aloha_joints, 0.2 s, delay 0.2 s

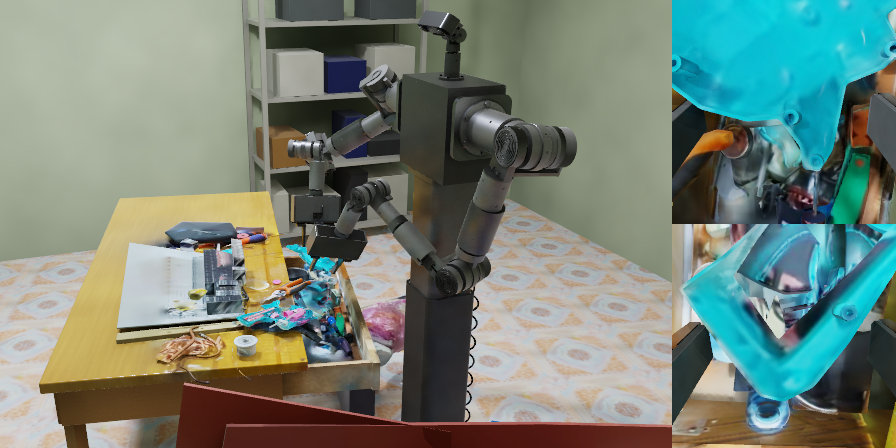R joints 137 -54 -134 -115 65 104 -28, 314 -260 42, 11 20 -97, 99 -8 10, 61. L joints -95 -108 155 -105 0 92 31, 349 -67 45, 17 -49 -85, -97 5 -23, 63. Camera 935 1682 855, -32 -88 -34, -94 34 0
[-1.664, -1.877, 2.707, -1.828, -0.004, 1.599, 0.543, 0.78, 2.396, -0.934, -2.333, -2.008, 1.129, 1.822, -0.483, 0.76]

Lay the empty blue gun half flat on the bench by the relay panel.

[-1.725, -1.888, 2.695, -1.767, -0.052, 1.569, 0.547, 0.78, 2.411, -0.921, -2.326, -1.975, 1.137, 1.809, -0.506, 0.76]
